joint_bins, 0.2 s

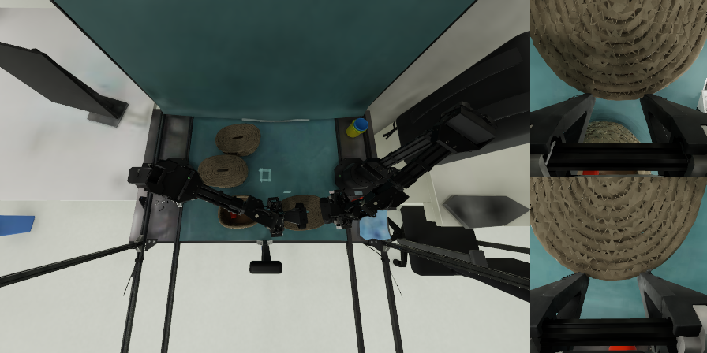R joints 48 -20 51 -8 51 47, -164 -289 103, -4 18 -98, 100 10 -2, 46. L joints -22 38 -26 6 71 -28, -187 -52 95, 4 -15 -99, -100 -8 -2, 45. Camera -159 4 786, 21 -1 -98, 0 -100 1

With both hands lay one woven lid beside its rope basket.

135 138 142 123 106 141 172 129 140 122 129 123 128 169
